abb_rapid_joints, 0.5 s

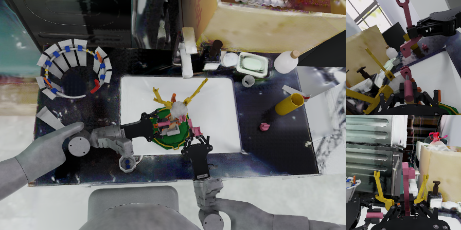R joints 4 67 -78 -126 -2 -26 -77, 315 -163 168, 95 19 26, 16 -98 14, 8. L joints -40 40 81 -94 -17 -29 -7, 361 -88 97, 22 -98 1, -84 -20 -50, 15. Camera 138 10 881, 30 -15 -94, -5 -99 15
T_ROB_R: MoveAbsJ [3.9,66.5,-78.3,-126.4,-2.4,-26.3,-76.6], vmax, fine, tool0;
T_ROB_R: g_MoveTo 7.8;
T_ROB_L: MoveAbsJ [-39.7,40.3,80.8,-93.9,-17.2,-29.0,-6.6], vmax, fine, tool0;
T_ROB_L: g_MoveTo 14.5;

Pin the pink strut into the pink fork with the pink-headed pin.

T_ROB_R: MoveAbsJ [-1.3,60.2,-72.8,-123.7,-3.2,-22.3,-75.8], vmax, fine, tool0;
T_ROB_R: g_MoveTo 0.0;
T_ROB_L: g_MoveTo 0.0;
